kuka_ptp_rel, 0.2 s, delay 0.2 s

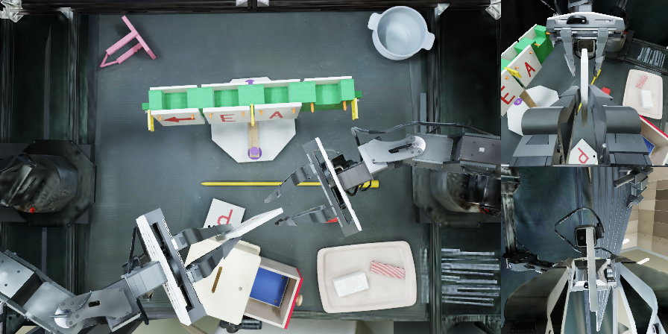R joints -13 -20 40 95 35 75, -41 -42 299, -41 88 -26, -91 -42 2, 31. L joints -30 -9 10 55 60 107, -73 27 347, 36 -78 -52, -90 -43 1, 7. Camera 4 -9 862, 4 1 -100, 0 -100 -1

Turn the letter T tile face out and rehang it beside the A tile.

R: PTP_REL {A1 -0.08, A2 -0.03, A3 0.05, A4 -0.02, A5 0.06, A6 0.00}
R: GRIP(32.1)
L: GRIP(0.0)
